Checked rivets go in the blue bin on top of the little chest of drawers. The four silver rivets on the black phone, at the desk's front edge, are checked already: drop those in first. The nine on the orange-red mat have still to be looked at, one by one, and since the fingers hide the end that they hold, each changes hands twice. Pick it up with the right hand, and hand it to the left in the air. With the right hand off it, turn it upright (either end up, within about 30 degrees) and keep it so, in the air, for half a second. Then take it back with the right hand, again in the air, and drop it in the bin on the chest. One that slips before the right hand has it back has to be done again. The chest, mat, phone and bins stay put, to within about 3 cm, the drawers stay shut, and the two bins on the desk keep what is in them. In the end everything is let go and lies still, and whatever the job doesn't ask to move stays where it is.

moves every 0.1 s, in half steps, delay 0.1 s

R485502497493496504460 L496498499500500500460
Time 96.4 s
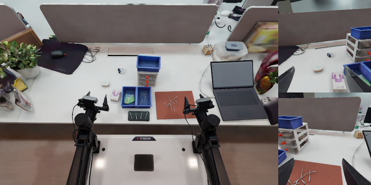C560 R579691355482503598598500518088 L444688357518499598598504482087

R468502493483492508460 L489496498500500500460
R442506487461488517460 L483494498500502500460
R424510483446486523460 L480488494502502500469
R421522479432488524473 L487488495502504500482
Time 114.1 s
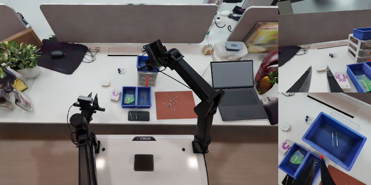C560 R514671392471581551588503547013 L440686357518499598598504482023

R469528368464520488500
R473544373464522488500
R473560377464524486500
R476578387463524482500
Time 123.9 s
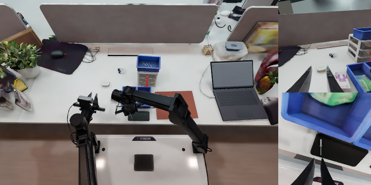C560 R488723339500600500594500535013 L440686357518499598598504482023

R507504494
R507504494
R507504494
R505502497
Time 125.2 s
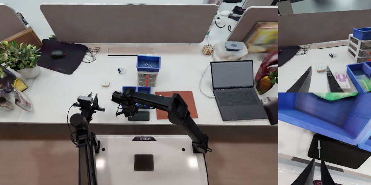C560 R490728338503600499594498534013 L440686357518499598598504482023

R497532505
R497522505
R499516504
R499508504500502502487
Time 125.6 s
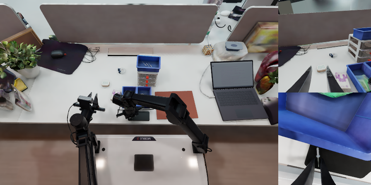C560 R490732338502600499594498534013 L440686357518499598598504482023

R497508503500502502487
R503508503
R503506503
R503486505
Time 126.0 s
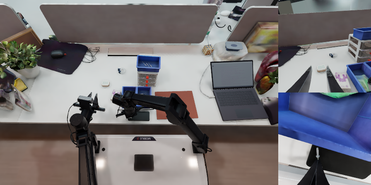C560 R489732338501600499594499534001 L440686357518499598598504482023

R503468505
R507418513504500501500
R511378520507498503500
R516354535516494509500
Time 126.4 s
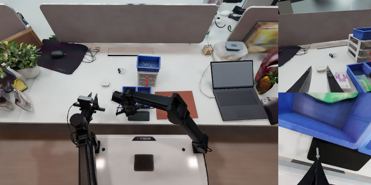C560 R489724339501600500594499533001 L440686357518499598598504482023

R525356546523492511500
R533366564527490512500
R538372575530490514500
R544384590534490515500
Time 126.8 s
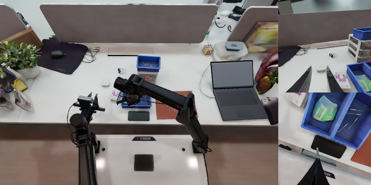C560 R492697349492599514593502537001 L440686357518499598598504482023

R545392598536488514500
R544404611539486516500
R546412619539486518500
R548428628539488516500
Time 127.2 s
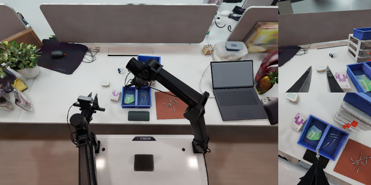C560 R502679368482592534590502543001 L440686357518499598598504482023

R549442632536488514500
R547474633534488513500
R545492633532488513500
R535518615523490511500
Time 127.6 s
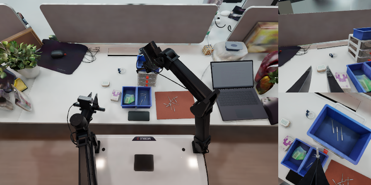C560 R514673394474583550589500546001 L440686357518499598598504482023

R524538593516490509500
R507542558510492506500
R497528531507494504500
R491502516507496504500
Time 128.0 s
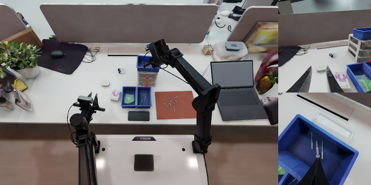C560 R521682409471579554588499548001 L440686357518499598598504482023

R492492510505496505500
R493490506505496505500
R493490506505498503500
R495488505
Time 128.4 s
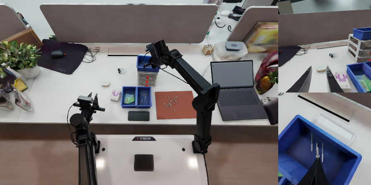C560 R520684409470578555587500549001 L440686357518499598598504482023

R497486507
R497490505
R497490503
R499492502
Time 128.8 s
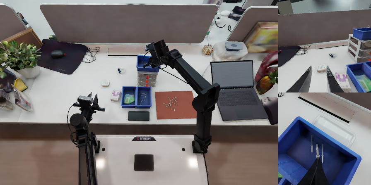C560 R520683410469577556587499549001 L440686357518499598598504482023

R500496500
hold
hold
R500500498498498500514
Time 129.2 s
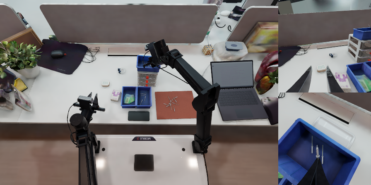C560 R520682410469577556587499549001 L440686357518499598598504482023

R500498498498498500514
R506484490500500500509
R514470482
R543460447488502494500 L516500500498510500500
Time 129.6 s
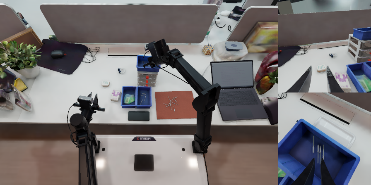C560 R520680409468576556587500550013 L440686357518499598598504482023

R566460415479504490500 L533500502498518500500
R583490390470504486500 L574496501500538498500
R590522383463504482500 L605494500502552500500
R586558385456506479500 L623492500502562500500
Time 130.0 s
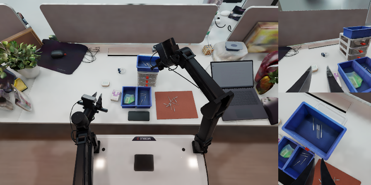C560 R532673393473584547587501549013 L449687357534501594594502466023

R583572388456506479500 L625492500504564499500
R576586396456506479500 L627488499508566498500
R570594404458506479500 L627484497510566498500
R561610416460506478500 L626484495510566498500
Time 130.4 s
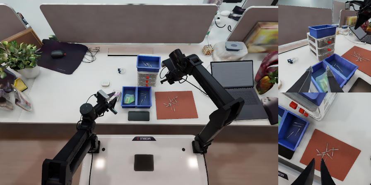C560 R547687373486596524589501545013 L474689357571504571571498429023

R555618426462506480500 L626490495507568496500
R541614447472506484500 L626498493505568497500
R529606467478506487500 L625502491505568497500
R515578484488504493500 L610506489504562499500
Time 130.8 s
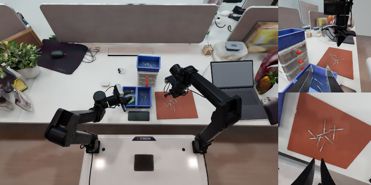C560 R557708360498600502591501542013 L499690358594502534534497406023

R508554492495502495500 L596510488502554500500
R504526499 L565510489502538500500
R505512497 L541508490500526500500
R505506495 L519504494500514500500
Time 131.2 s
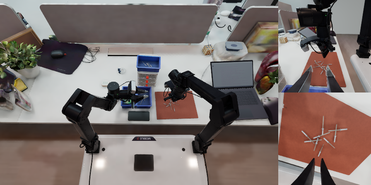C560 R558717359499600501591500541013 L515691357600501504504498400023

R506506492 L506504492500506500500
R506506492 L501504494
R504506493 L501502494
R504506493 L501502494
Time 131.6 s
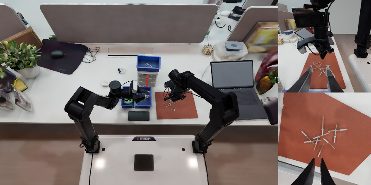C560 R558717359500600500591500541013 L517691357600501500500498400023

R503504495 L501502494
R501502498 L499502496
hold
hold
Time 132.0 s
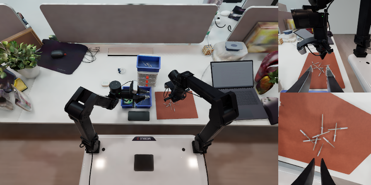C560 R558717358501600499591500541013 L517691357600501499499498400023

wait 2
R504506489500508500500
R505514478500516500500
R507536461502540501500
R510552455504560501500
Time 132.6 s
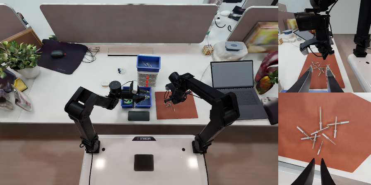C560 R560721353502600497596499530013 L517692357600501499499498400023

R505552470502550501500
R498542492505532503500
R495534505505514503500
R495532505502504501500
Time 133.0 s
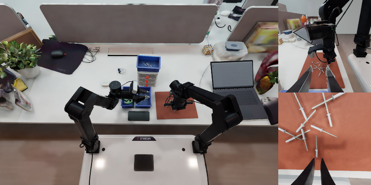C560 R562729348501600498600499507013 L517692357600501499499498400023

R495524505
R497516503
R497508503
R497506503
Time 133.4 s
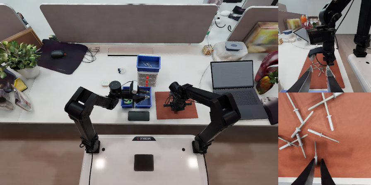C560 R561733349501600498600499506013 L517692357600501499499498400023

R497506503
R497506503
R497506503
R497506503
R497506503
R497506503
R497506503
R497506503
R497506503
R497506503
R497506503
R497504503
R497502503
R497502503502500501487
R497502503502500501487
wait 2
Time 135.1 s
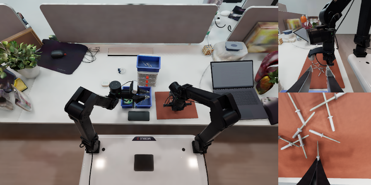C560 R561733349501600498600499506002 L517692357600501499499498400023

R500486500
R500468500
R494432499501502520499 L516500500476500502500
R487408499500504543499 L531502501453500501500
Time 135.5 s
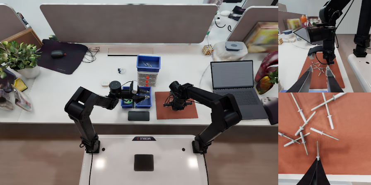C560 R561729349499600499600501506002 L517691356600501499499496400023

R480402494498504562499 L556504503414500501500
R475408491497502568499 L571506506385498502500
R471408490498500572499 L579502506373496503500
R467406491499500574499 L578504507369496504500
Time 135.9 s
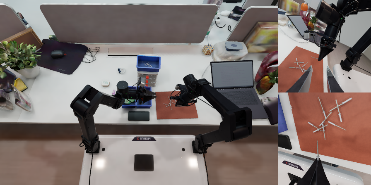C560 R558712349463593500593537500002 L528692356600501498499445416023

R465408492499498568499 L576504507371496503500
R465410492499498560499 L576506507373498503500
R474430494500498543499 L557504507402498502500
R480448494500498529499 L538504505431496502500
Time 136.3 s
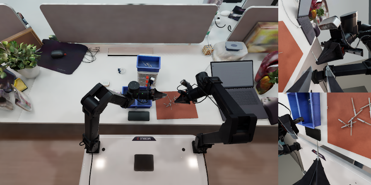C560 R553696348429570500570571497002 L544693356600502497502401486023

R487468497502498516499 L518500506463496500500
R491480498502498510499 L507500504484498500500
R494488499504498507499 L503500505
R494488499503498505499 L503500503
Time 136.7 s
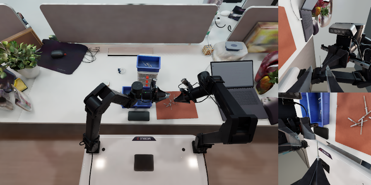C560 R552693348426567500567574497002 L546694356600502498502400502023

R494488499503500505499 L503500503
R496490499501500506499 L501500504
R496492501
R498496500
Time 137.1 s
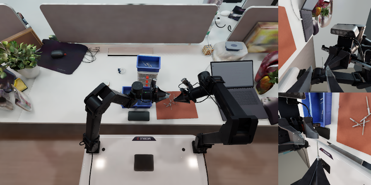C560 R552692348424566500566576498002 L546694357600502499502400502023

hold
hold
hold
L510496500
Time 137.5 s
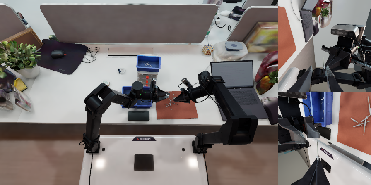C560 R551692348424565500565576498002 L546694357600502499502400502023

L522496499
L534496494
L537500493
L528500496
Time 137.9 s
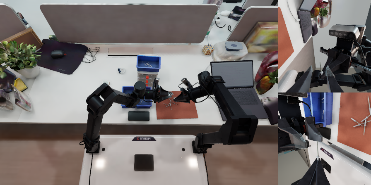C560 R551692348424565500565576498002 L551692357600501499501400501023

L518502498
L508502500499500502478
L504504499499500502478
L501504498500500502492
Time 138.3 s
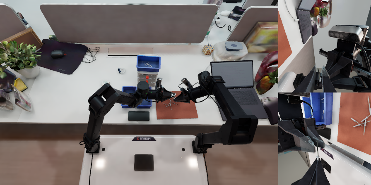C560 R551692348424565500565576498002 L554692357600502499502400502001

hold
R500500500500500500521
R500500500500500500521
R510500500513496505513
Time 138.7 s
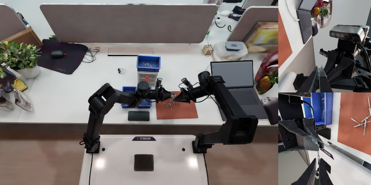C560 R551692348424565500565576498014 L554692356600502499502400502001

R523498501527492508500
R528500504558488513500 L500500500522500499500
R524500505582484516500 L500500500545500498500
R517504512597484510500 L500500500580500498500
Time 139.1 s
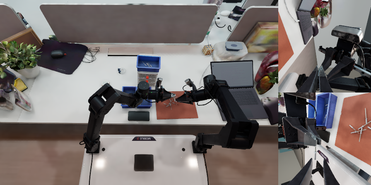C560 R556693347420558512560578518021 L554692356600502499502400493001

R512508516601488503500 L500498500606500498500
R506512519603492494500 L500498500621500499500
R501510522602498489500 L500498500625500498500
R497508523598502481500 L500496500625500498500
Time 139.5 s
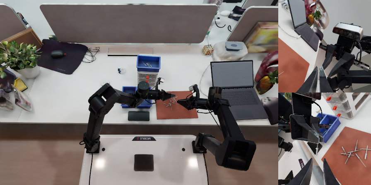C560 R557696348418542538556553564021 L554693356600503499501424435001

R496506526594508478500 L500494500625500498500
R499504523569510480500 L500494500602500497500
R501496522548512485500 L500494500582500497500
R502494516527508492500 L500494500545500498500
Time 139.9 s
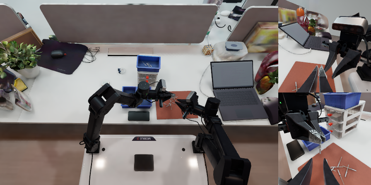C560 R556699351423527558562509578021 L554693356600503499500484401001

R505494511511506495500 L500494500520500499500
R506494509506504499500 L500494500
R506496507 L500494500
R503496505 L500494500
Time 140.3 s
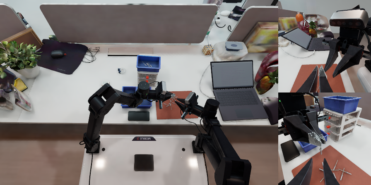C560 R556699352424525560563502578021 L554693356600503499499498400001

R501496504 L500494500
R501498504 L500494500
R503500503
hold
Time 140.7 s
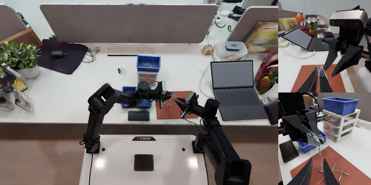C560 R557699352425524561563501577021 L554693356600503499499499400001

hold
hold
R494504508
R485506514
R478508520
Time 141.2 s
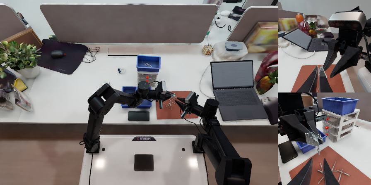C560 R556699353425524562564501577021 L554693356600503499499499400001

R475508524
R482504521
R489500515
R494498508502502500479
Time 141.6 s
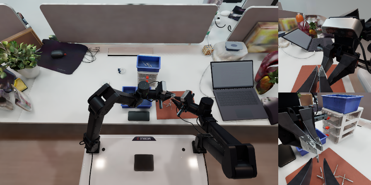C560 R552701357425525562564501577021 L554693356600503499499499400001

R497498503500500500479
R500500502500500500492
hold
L498500499500502498522
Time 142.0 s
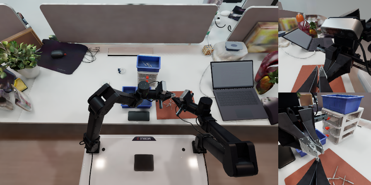C560 R551702357425525562564501577002 L554693356600503500500498400001

L498500499500502498522
L465500500500500500514
L431504502
R494484510500502498499 L390498505
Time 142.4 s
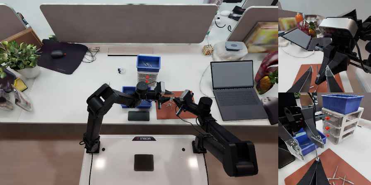C560 R551702357425525562564501577002 L550693356600503499499498400022

R488470517497502495499 L367496502
R473446541489508488499 L372498499
R462434558482514484499 L387500498
R456430574476520477499 L421502496
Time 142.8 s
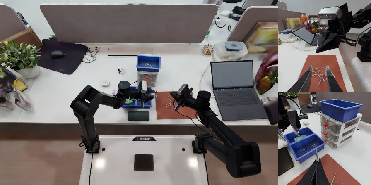C560 R547692363428530562565500576002 L526692357600502501501497400022

R455438578471524474499 L450500495
R451444581469526472499 L478502495
R452450583467526473499 L493504496
R448460586465524473499 L498504499
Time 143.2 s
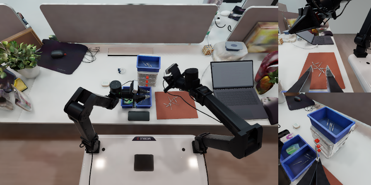C560 R534675382444552564575500566002 L517691357600501500500498400022

R447468588465524473499 L498504499
R443494591468522477499 L498504499
R441512592468520479499
R454546574476516485499
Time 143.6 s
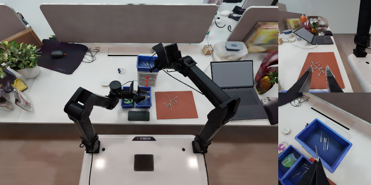C560 R522670400459569560582500557002 L517691356600501499499498400022

R467568553483512490499
R483556531492506494499
R491534516
R497508507
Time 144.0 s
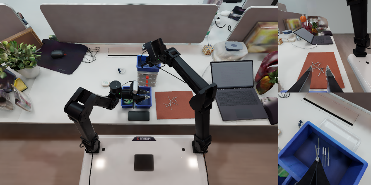C560 R515682410467577554585500553002 L517691356600501499499498400022

R499500504
hold
hold
hold
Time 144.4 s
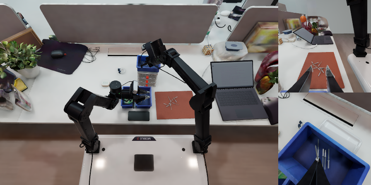C560 R515682411466577555585500552002 L517691356600501499499498400022

hold
hold
hold
R500498500500500500514
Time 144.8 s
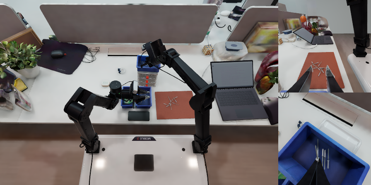C560 R515682411467577555585500552002 L517691356600501499499498400022

R500498500500500500513
R506484492500500500508
R513470485
R537458448491504498500
